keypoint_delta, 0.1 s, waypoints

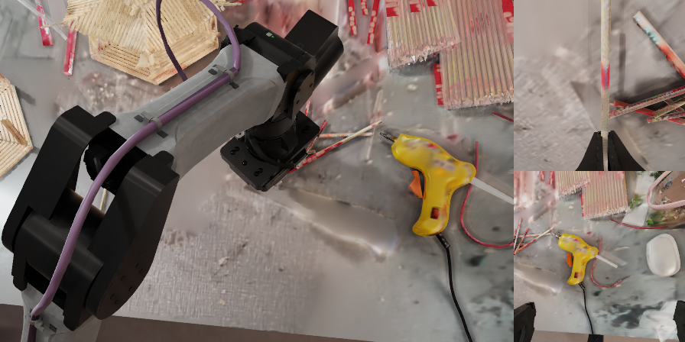R 275 560 258, -1 89 45, 100 3 -4, 90. L -4 819 305, 2 100 -7, 71 4 70, 3. Camera 867, -3 94 35, 100 3 0

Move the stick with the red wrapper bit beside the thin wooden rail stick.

R500500500 L446501493495501514504502517
